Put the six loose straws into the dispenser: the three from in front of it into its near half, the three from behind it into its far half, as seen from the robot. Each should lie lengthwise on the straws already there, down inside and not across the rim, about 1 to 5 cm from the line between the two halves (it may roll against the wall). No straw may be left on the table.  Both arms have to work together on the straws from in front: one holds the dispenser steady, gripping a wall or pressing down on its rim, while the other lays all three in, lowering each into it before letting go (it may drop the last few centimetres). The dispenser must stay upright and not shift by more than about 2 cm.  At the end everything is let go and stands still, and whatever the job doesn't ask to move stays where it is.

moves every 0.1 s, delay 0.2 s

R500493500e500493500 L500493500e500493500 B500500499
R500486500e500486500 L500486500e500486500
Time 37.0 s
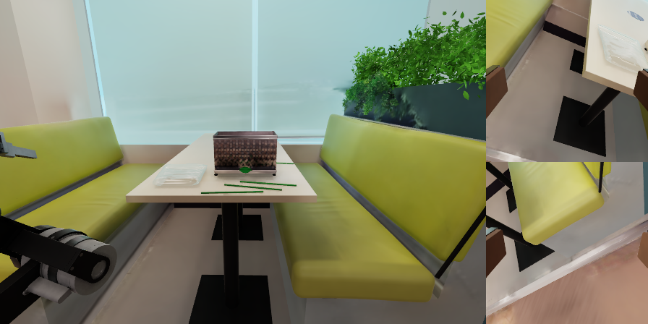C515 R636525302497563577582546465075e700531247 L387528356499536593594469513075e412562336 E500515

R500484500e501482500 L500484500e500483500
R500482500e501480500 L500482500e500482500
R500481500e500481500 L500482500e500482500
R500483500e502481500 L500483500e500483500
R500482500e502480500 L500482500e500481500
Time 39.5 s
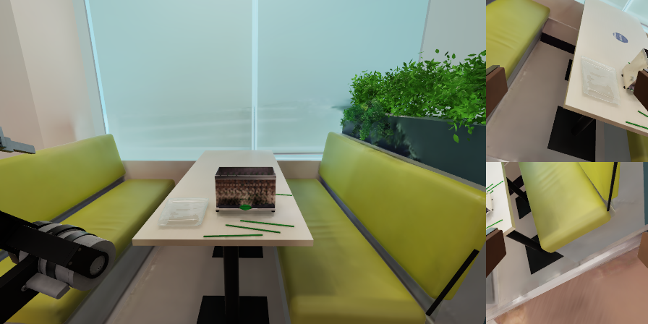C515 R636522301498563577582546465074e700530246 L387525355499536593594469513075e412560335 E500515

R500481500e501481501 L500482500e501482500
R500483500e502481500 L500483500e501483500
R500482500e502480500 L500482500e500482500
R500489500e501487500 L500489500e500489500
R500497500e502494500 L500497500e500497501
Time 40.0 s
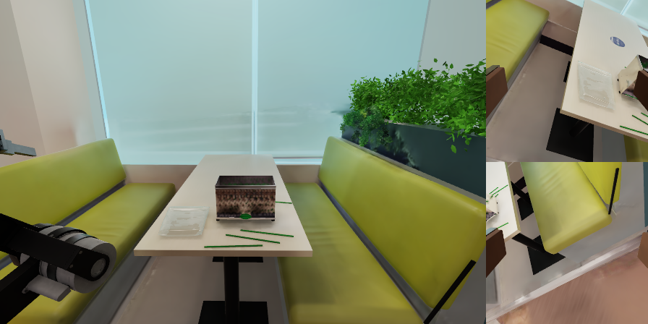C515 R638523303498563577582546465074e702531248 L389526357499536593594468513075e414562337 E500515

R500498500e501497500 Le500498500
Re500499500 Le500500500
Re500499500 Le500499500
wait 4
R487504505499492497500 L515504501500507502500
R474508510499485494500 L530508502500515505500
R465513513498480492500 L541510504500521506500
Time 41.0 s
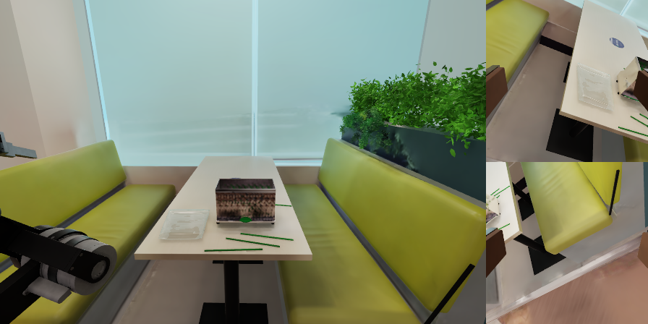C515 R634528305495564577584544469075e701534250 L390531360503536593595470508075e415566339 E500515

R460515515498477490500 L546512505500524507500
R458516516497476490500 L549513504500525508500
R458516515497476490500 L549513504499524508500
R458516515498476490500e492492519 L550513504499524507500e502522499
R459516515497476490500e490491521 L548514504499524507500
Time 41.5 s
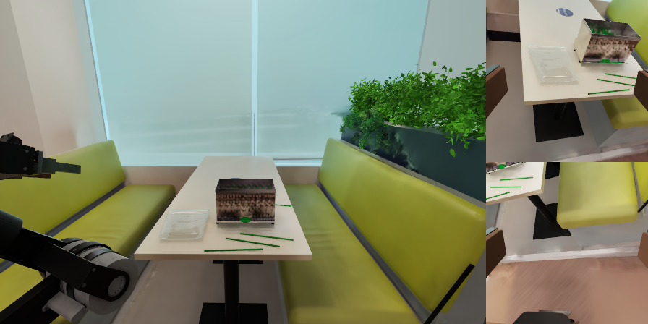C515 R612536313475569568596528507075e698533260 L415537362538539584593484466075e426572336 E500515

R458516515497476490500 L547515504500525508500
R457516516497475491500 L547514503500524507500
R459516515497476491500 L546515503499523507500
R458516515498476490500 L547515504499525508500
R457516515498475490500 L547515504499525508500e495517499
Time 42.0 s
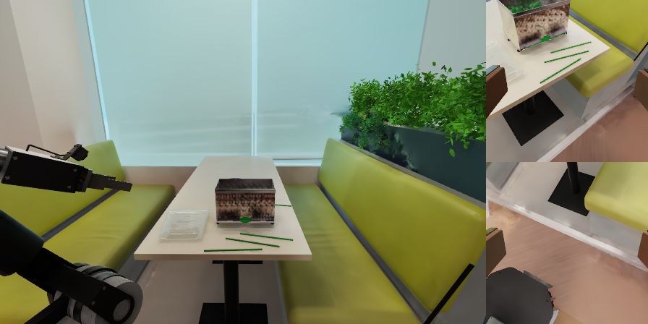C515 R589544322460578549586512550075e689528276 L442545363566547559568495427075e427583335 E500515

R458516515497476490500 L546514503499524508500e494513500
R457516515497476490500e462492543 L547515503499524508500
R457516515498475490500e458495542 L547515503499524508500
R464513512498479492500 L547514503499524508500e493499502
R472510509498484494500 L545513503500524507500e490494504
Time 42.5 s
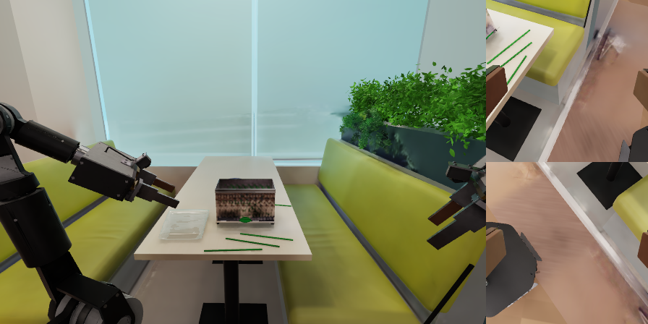C515 R567553331459587526555501584075e673525298 L468553365578558523527502404075e427588334 E500515

R485506505499492497500 L545515504499524508500
R496502501 L546514504499524508500
L545512503500524508500e499468503
L545512502500524508500e499456502
L535510503500519507500
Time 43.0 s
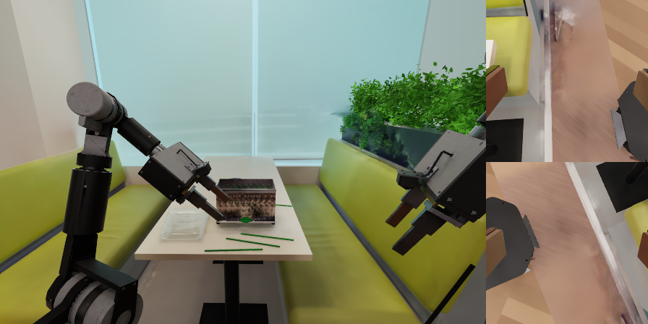C515 R559555333460590519543500590075e663525307 L494560366571569487479503402075e427579335 E500515

L529507502499515505500
L516503501499508503500
hold
hold
hold
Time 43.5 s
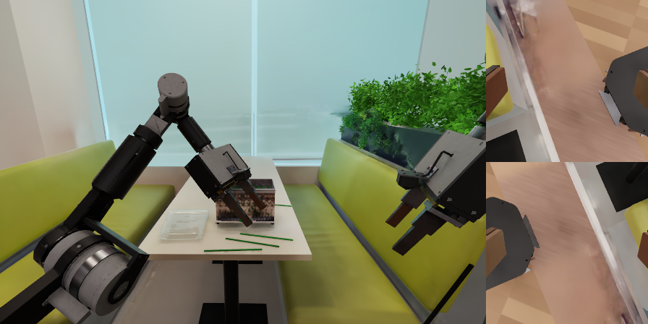C515 R559555333460590519543500590075e663525308 L507564367561574471458499409075e427562334 E500515

hold
B505499502
B510498505
B515497507
B518496508
B520495510
B520495510
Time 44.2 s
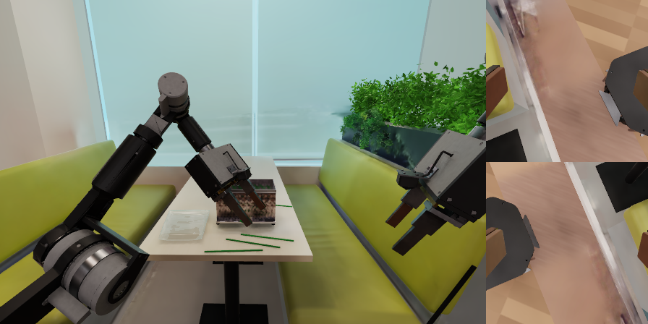C515 R559555335460590518542500591075e663525309 L506564368561574472458499409075e427562335 E500515

B520495510
B520495510
B520495510
B520495510
B521495511
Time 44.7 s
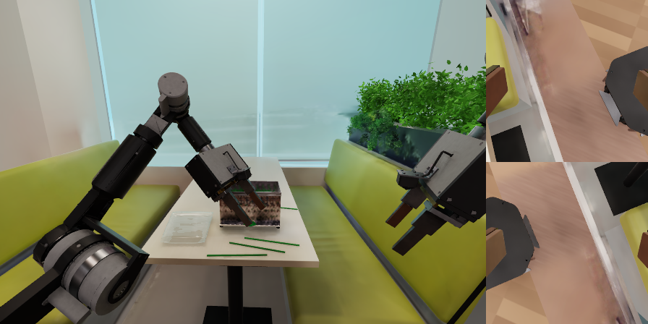C515 R559553332460590519543500590075e663523306 L506562366561574471458499409075e427560333 E500515

B521495511
B521495511
B521495511
B520495510
B520495510
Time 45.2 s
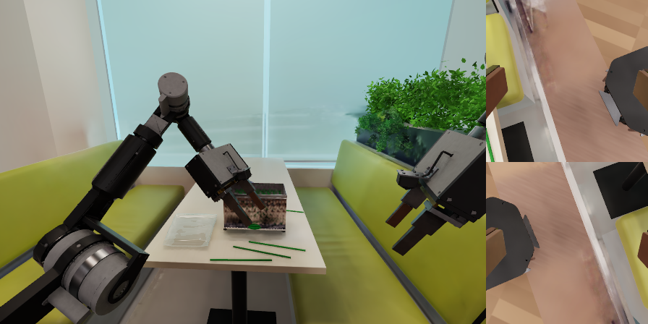C515 R560555337460590518542500591075e664525312 L507564371561574472458499409075e428562337 E500515

B520494510
B520494510
B520494510
B520495511
B520495510
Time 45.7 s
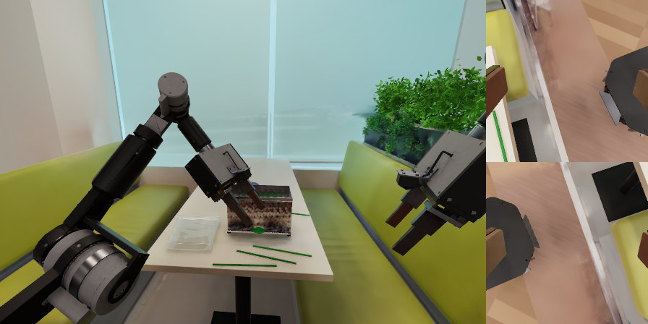C515 R559554335459590518540500592075e663524312 L505562367561574473460499408075e427560332 E500515

B520495511
B520495511
B520495510
B520495510
B520495510
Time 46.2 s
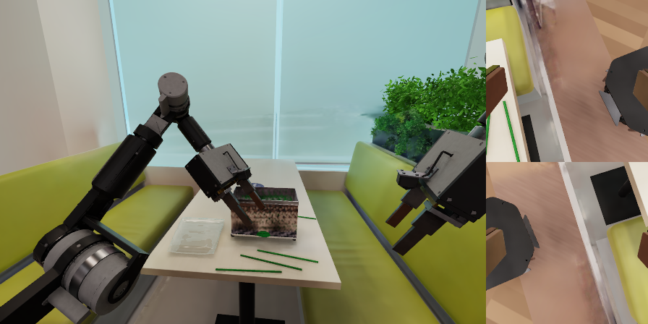C515 R560553335460590518542500591075e664523310 L507562368561574472459499409075e428560334 E500515

B520494510
B520494510
B520494511
B520495510
B521495510
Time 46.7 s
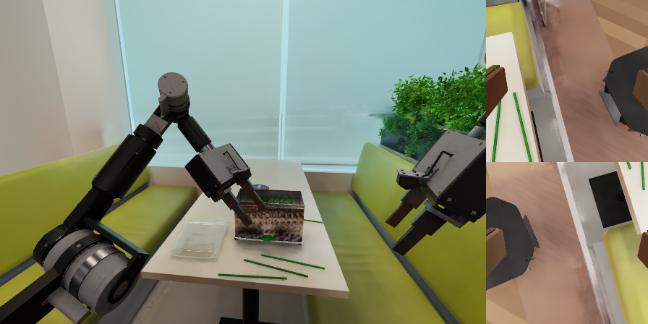C515 R558553335460590518542500591075e663523310 L505561368561574472459499409075e426559334 E500515

B521495511
B521495511
B520494511
B520494510
B520494510
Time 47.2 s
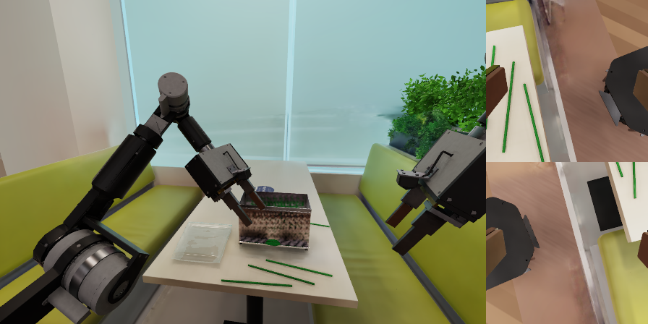C515 R558553332460590519543500590075e662523306 L505561366560574471458499409075e426559333 E500515

B520495510
B520495510
B520495510
B520495511
B520495511
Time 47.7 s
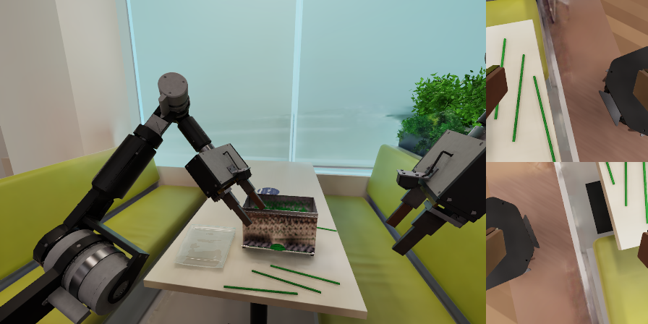C514 R555555334460590519543500590075e659524307 L503563368560574471457499409075e423561335 E500515

B520494511
B520494510
B520494510
B520495510
B520495510
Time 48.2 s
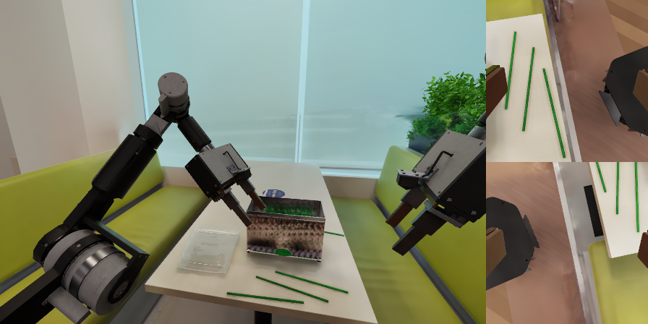C515 R560553334460590519543500590075e663523308 L507562368561574471458499409075e427560335 E500515

B520495510
B520495510
B520495511
B520495511
B520494510
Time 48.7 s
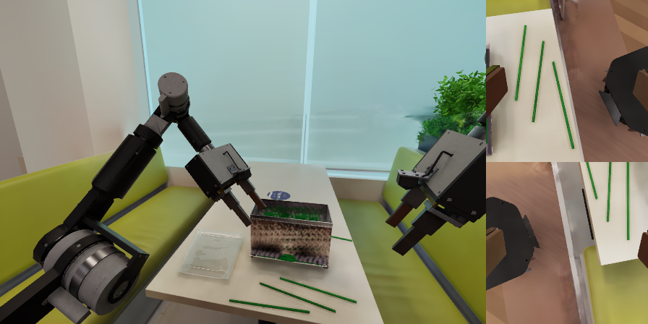C515 R561553333460590518542500591075e665523308 L508561367561574472458499409075e429559333 E500515

B520494510
B520494510
B520495510
B520495510
B520495511
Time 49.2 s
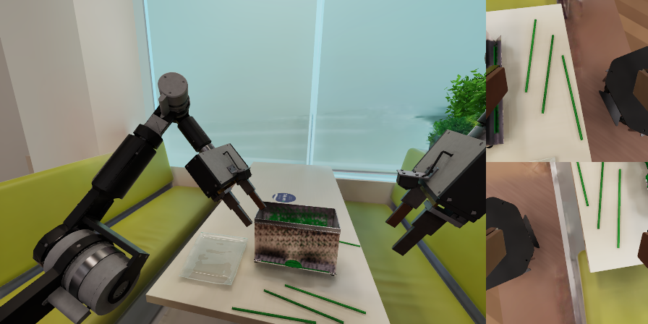C515 R564557332460590518542500591075e668527307 L511565365561574472459499409075e432563331 E500515

B520495511
B520495511
B520495511
B520495510
B520495510
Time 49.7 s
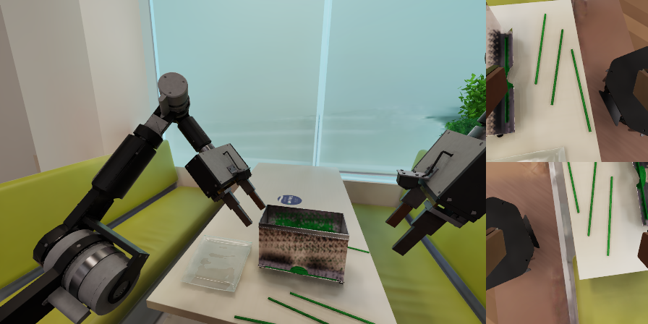C515 R559553334460590519543500590075e663522308 L507561368561574471458499409075e428559335 E500515

B520496510
B520496510
B520496510
B521496510
B521496510
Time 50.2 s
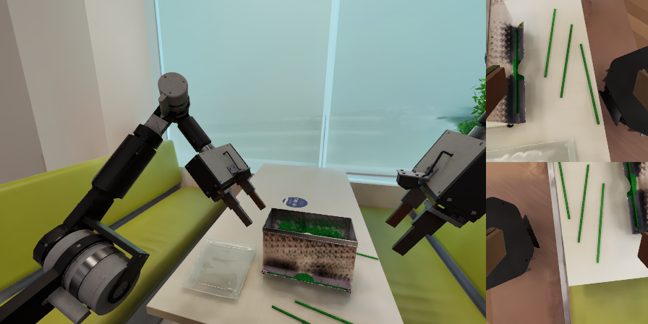C515 R560554331460590518542500591075e664524306 L507562365561574472458499409075e428560332 E500515

B521496510
B521497510
B521497511
B520497511
B520497511
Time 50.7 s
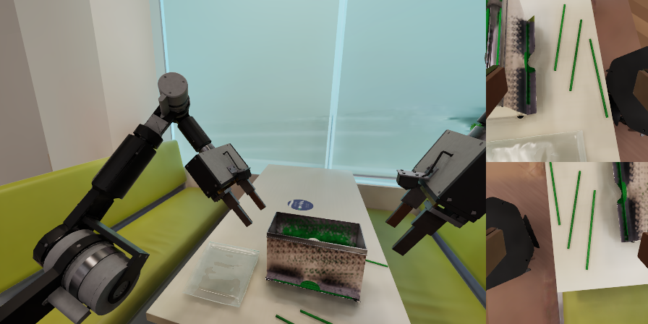C515 R559553331460590519542500591075e663523306 L506561365561574472458499409075e427559331 E500515

B520496511
B520496510
B521496510
B521496510
B521497510
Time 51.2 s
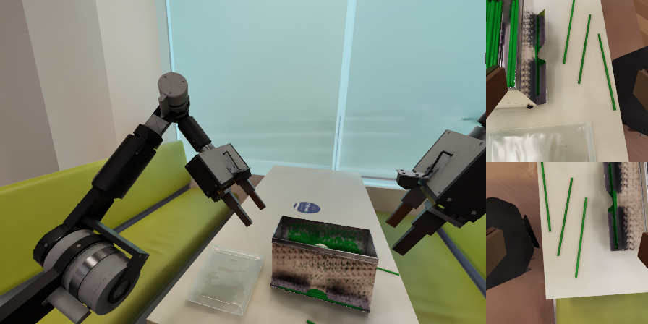C515 R560552334460590519543500590075e664522308 L507561368561574471458499409075e428559335 E500515

B521497510
B521497510
B520497510
B520496511
B520496511
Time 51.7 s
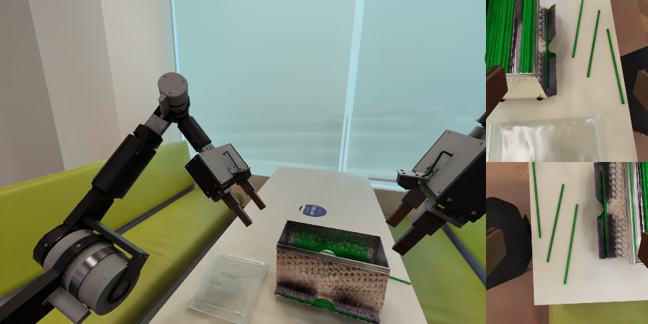C515 R560553333460590518542500591075e664523308 L507562366561574472458499409075e428560333 E500515

B520496511
B521496510
B516497507
B511499505
B507500503
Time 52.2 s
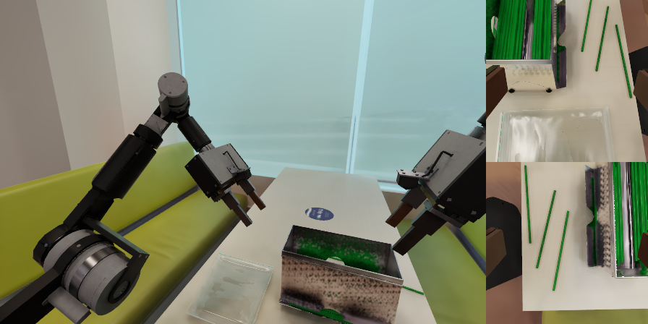C515 R558552334460590518542500591075e662522309 L504561367561574472459499409075e426559333 E500515

hold
hold
hold
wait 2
E367623
E367623
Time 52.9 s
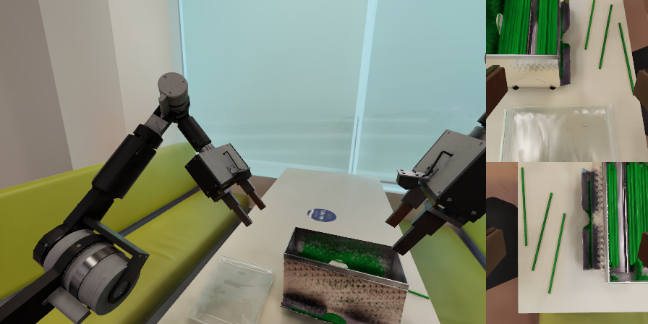C515 R560554333460590519543500590075e664523307 L507562367561574471458499409075e428560334 E497518

E411579
E475522
hold
hold
R493511486501498493460 L510510502501499500460
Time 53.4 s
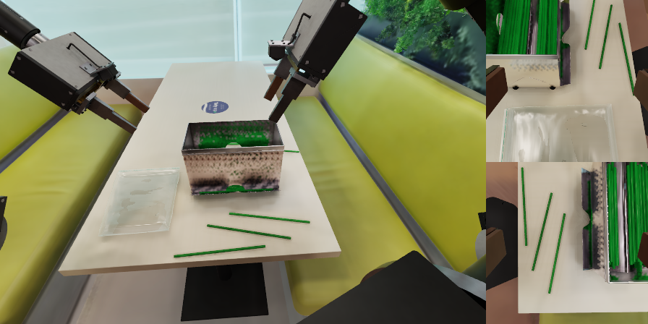C539 R511549344456590499498500600075e613518367 L449557351567574501503499400075e393556286 E474540

R487522473501497487460 L520520505501499500460
R483530464501497484461 L524526506500499500473
R480535459502496481475 L526528506499498500487
R480541460502496481490 L524526505499498500495
R483545464501497484500 L520523504
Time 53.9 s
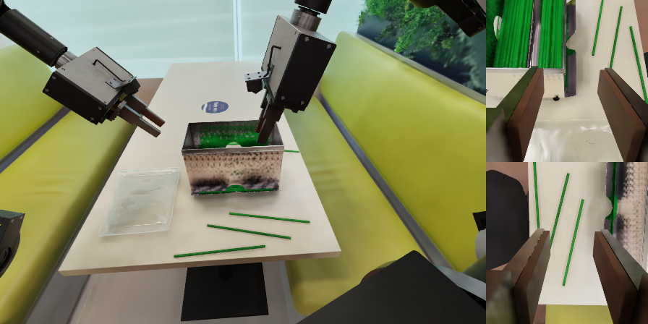C539 R505559332475597499494500600021e597514366 L458565353567574504505501400030e393561286 E473540

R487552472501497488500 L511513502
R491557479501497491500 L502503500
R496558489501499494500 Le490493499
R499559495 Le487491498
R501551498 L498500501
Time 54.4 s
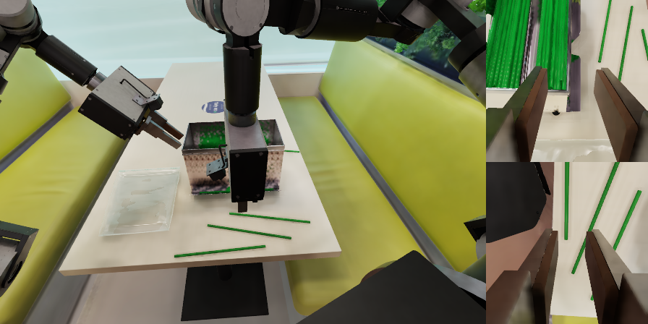C539 R497590317500600500489500599015e568518364 L465573354568574504506500400027e393565286 E473540

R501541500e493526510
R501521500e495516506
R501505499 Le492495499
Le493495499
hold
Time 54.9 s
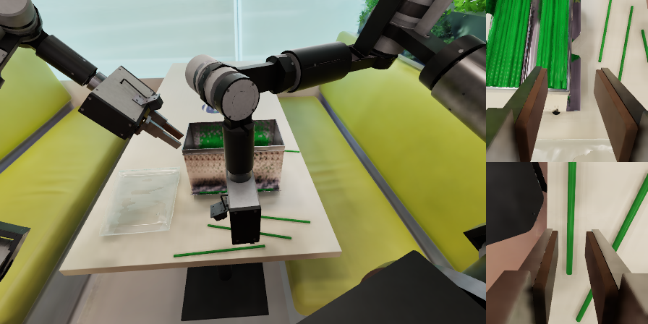C539 R498607317500600500489500599015e564528367 L465573354567574504506500400027e391564286 E473540

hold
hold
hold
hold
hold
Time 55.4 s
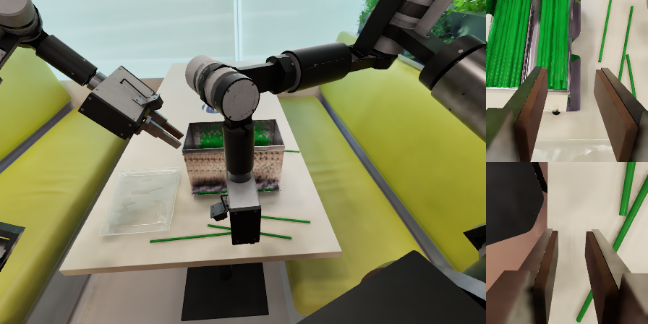C539 R498607317500600500489500599015e564528367 L464573355567574504506500400027e389563286 E473540

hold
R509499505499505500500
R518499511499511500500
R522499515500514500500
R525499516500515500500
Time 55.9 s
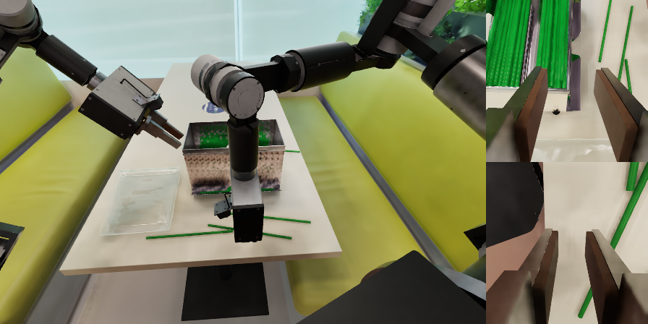C539 R501607319500600499498501600015e569528368 L464573355567574504506500400027e389563286 E473540

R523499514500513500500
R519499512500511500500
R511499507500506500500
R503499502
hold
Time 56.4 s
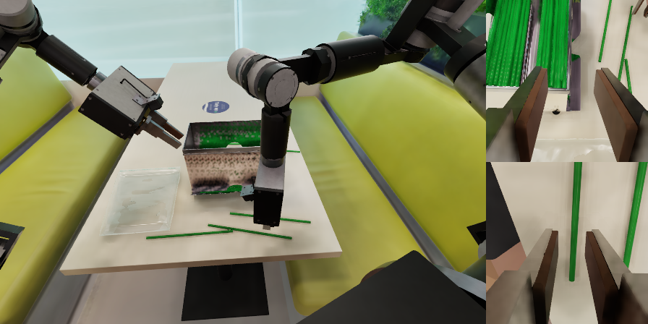C539 R512607325500600499519501598015e581527371 L464573355567574504506500400027e390563286 E474540

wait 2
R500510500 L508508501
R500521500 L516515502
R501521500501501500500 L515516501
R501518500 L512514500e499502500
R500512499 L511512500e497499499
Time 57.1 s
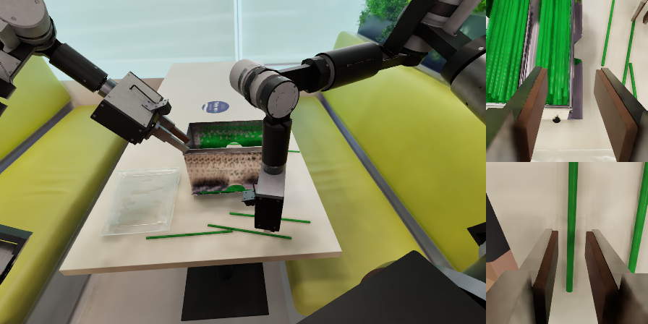C539 R512613325500600500520500598015e581529372 L469578355567574504506500400027e391565286 E473540

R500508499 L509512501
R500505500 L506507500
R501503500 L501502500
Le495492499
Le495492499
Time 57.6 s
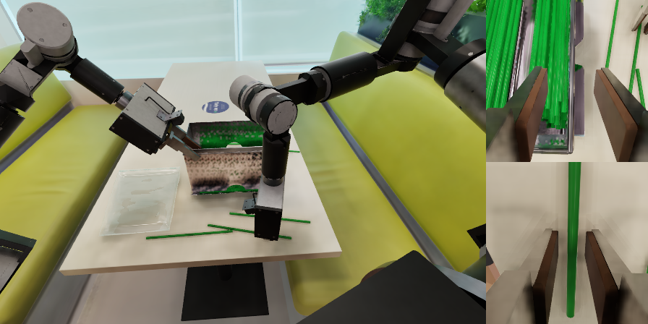C539 R512618325500600501520500598015e579531373 L473582355567574504506500400027e391566286 E473540

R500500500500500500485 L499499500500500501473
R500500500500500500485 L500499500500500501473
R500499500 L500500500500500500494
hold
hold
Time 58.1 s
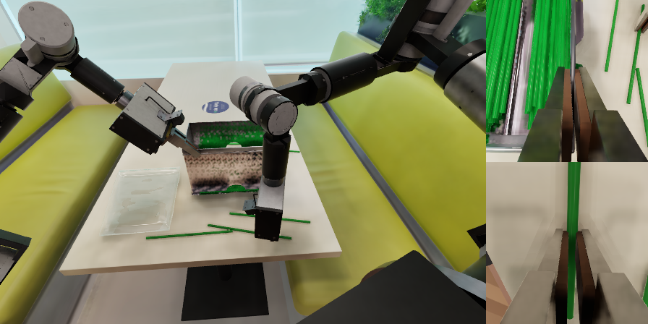C539 R512618325500600500520500598004e579531373 L473582355567574504506500400002e390565286 E473540

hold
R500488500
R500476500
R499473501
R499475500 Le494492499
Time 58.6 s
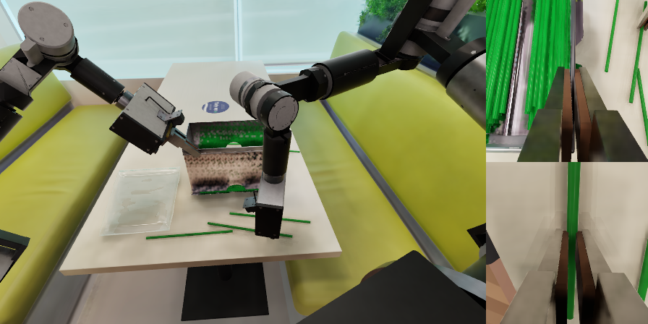C539 R512613325500600500520500598004e580529372 L473582355567574504506500400002e390565286 E473540

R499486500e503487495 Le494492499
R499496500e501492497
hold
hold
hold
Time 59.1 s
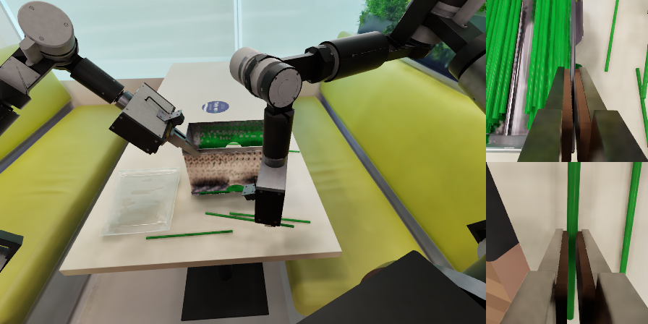C539 R512607325500600500520500598004e582524370 L473582355567574504506500400002e389563286 E473540

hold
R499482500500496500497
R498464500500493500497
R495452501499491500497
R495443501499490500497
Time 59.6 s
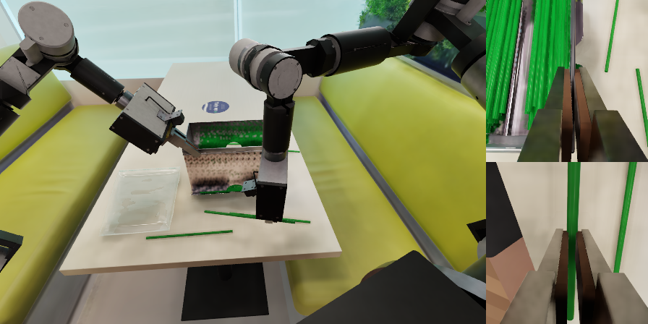C539 R512602325500600500516500599004e582522369 L473582355567574504506500400002e389563286 E473540

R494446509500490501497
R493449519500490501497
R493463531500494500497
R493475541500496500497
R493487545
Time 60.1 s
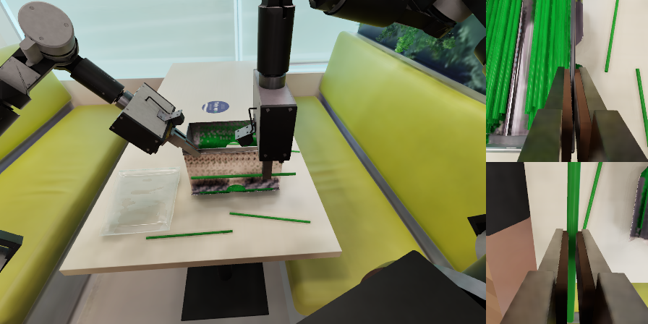C539 R509573334501600500496500600004e584515366 L473582355567574504506500400002e389563286 E473540

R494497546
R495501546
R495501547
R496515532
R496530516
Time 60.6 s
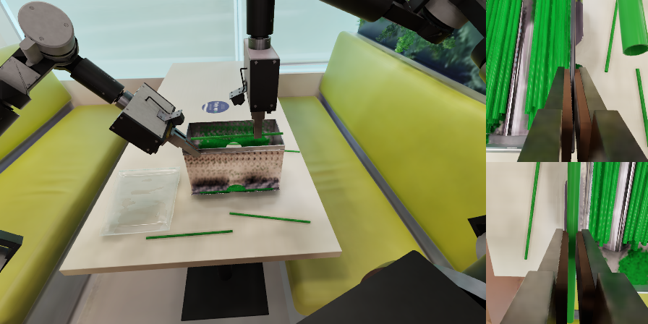C539 R506570359501600500494500600004e585519368 L473582355567574504506500400002e389563286 E473540

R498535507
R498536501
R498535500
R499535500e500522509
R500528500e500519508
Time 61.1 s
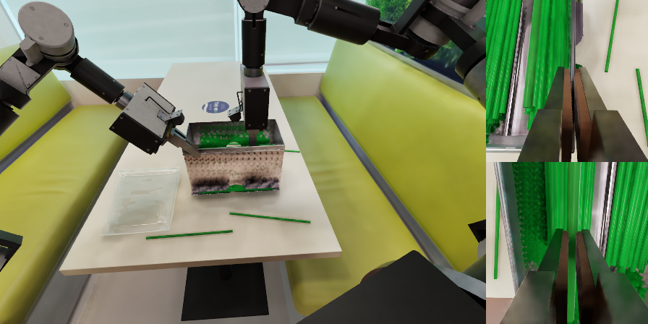C539 R504588364500600500494500600004e586527372 L473582355567574504506500400002e389563286 E473540

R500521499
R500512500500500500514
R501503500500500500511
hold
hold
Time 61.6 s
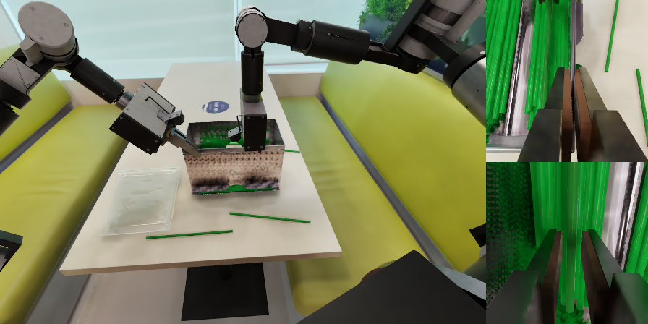C539 R504597363500600500494500600013e586533375 L473582355567574504506500400002e389563286 E473540

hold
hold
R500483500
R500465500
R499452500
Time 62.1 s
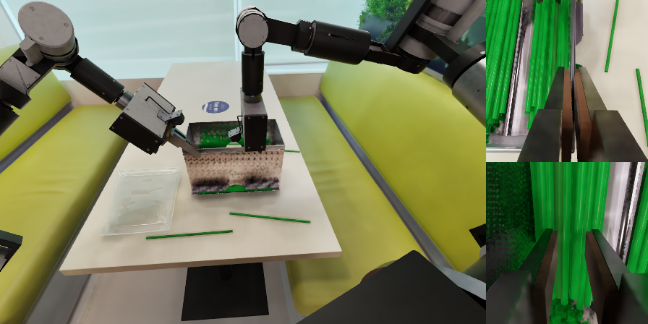C539 R505594363501600499495501600015e585531373 L473582355567574504506500400002e389563286 E473540

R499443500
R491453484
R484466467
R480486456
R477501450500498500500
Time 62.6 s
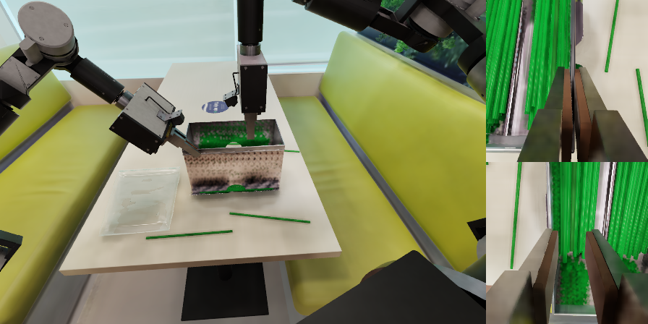C539 R502572359500600499495501600015e581521368 L473582355567574504506500400002e389563286 E473540

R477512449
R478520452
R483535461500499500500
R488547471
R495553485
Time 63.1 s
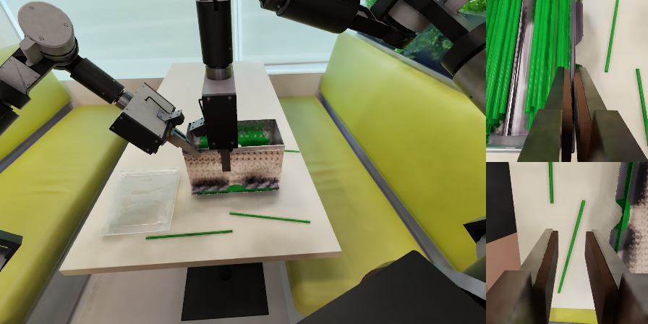C539 R489579332500600499493501600015e566520364 L473582355567574504506500400002e389563285 E473540

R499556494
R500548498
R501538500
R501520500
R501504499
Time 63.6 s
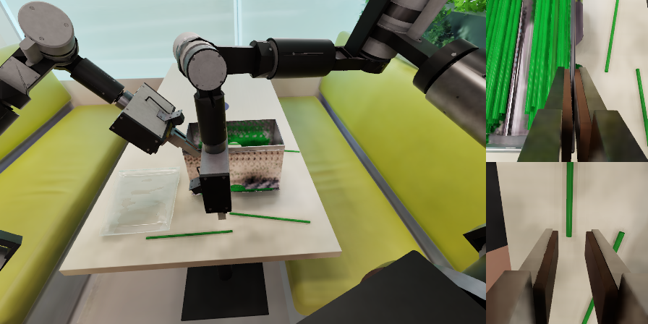C539 R487606328500600500493500600015e561531367 L473582355567574504506500400002e389563285 E473540

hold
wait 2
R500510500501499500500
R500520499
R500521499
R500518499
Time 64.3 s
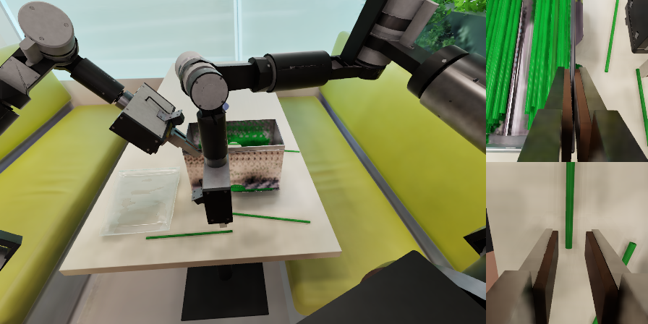C539 R487611327500600500492500600015e560534368 L473582355567574504506500400002e389563285 E473540

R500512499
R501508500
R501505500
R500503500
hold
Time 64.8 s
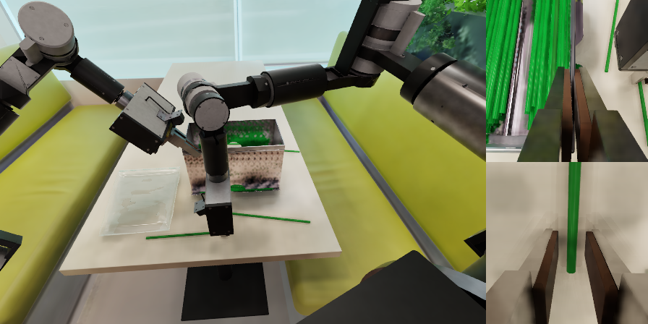C539 R487618327500600500492500600015e559538369 L473582355567574504506500400002e389563285 E473540

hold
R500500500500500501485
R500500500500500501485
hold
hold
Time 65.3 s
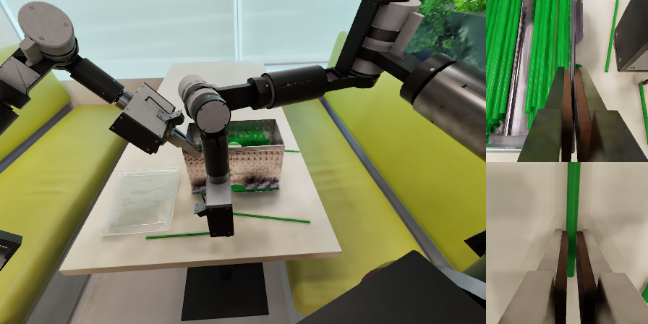C539 R487618327500600500492500600004e560538369 L473582355567574504506500400002e389563285 E473540

hold
R500487500
R500476500
R500473500
R500475500
R499486501
R499497501
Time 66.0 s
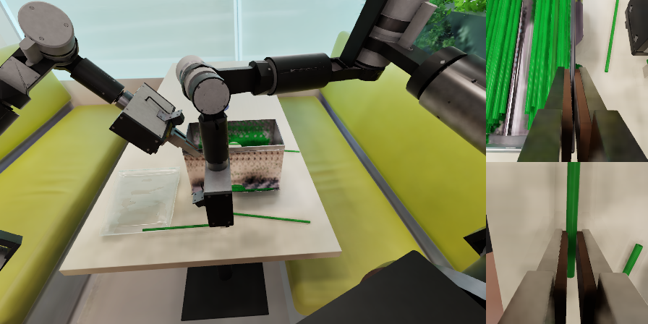C539 R487609327500600500492500600004e561534368 L473582355567574504506500400002e389563285 E473540

hold
hold
R511486500
R521473501
R528463503500501500496
R534457503
